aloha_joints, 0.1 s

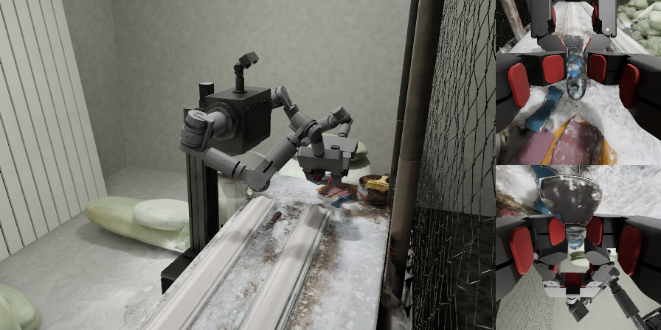R joints 160 -95 59 73 73 -99 -36, 493 20 105, -9 71 -70, -99 -12 0, 17. L joints -112 -65 111 -108 -90 73 52, 492 51 120, 3 -94 -34, -100 -2 -4, 3. Torso joints 514. Base. Head 8 52. Camera 973 -1780 853, -41 85 -34, 90 43 0
[-1.950, -1.142, 1.942, -1.881, -1.576, 1.275, 0.909, 0.03, 2.786, -1.660, 1.028, 1.268, 1.275, -1.726, -0.633, 0.16, 0.514, 0.000, 0.000, 0.000, 0.138, 0.906]

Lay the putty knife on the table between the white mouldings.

[-1.950, -1.137, 1.943, -1.877, -1.575, 1.279, 0.913, 0.00, 2.786, -1.660, 1.028, 1.269, 1.276, -1.725, -0.633, 0.04, 0.514, 0.000, 0.000, 0.000, 0.138, 0.905]
